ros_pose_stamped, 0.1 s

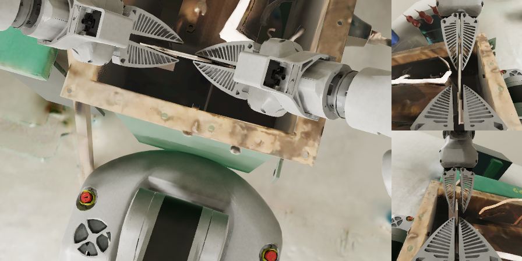R 569 28 374, 14 75 -65, 96 5 26, 5. L 576 86 353, 23 -66 -72, -96 -5 -26, 20. Camera 349 -29 1119, 15 5 -99, 31 -95 0
right_pose: {position: {x: 0.5688, y: 0.0276, z: 0.3743}, orientation: {x: -0.586, y: -0.693, z: -0.366, w: 0.207}}
right_gripper: {position: 0.0051}
left_pose: {position: {x: 0.5763, y: 0.0858, z: 0.3535}, orientation: {x: 0.639, y: -0.671, z: 0.342, w: 0.157}}
left_gripper: {position: 0.0205}

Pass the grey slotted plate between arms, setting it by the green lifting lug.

right_pose: {position: {x: 0.5708, y: 0.0168, z: 0.3713}, orientation: {x: -0.599, y: -0.698, z: -0.345, w: 0.189}}
right_gripper: {position: 0.0000}
left_pose: {position: {x: 0.5688, y: 0.1039, z: 0.3742}, orientation: {x: 0.638, y: -0.672, z: 0.342, w: 0.158}}
left_gripper: {position: 0.0480}
